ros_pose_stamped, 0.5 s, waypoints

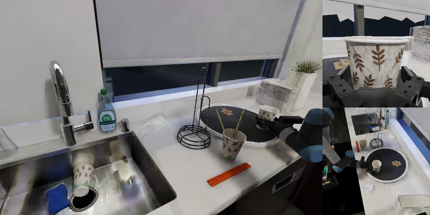R 605 -258 81, 94 -35 0, -35 -94 0, 85. Camera 129 555 457, 84 -35 -41, -37 -93 3
pose: {position: {x: 0.6055, y: -0.2583, z: 0.0813}, orientation: {x: 0.696, y: -0.124, z: 0.696, w: 0.124}}
gripper: {position: 0.0846}

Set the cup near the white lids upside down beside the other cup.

pose: {position: {x: 0.6153, y: -0.2620, z: 0.0777}, orientation: {x: 0.696, y: -0.125, z: 0.696, w: 0.123}}
gripper: {position: 0.0850}
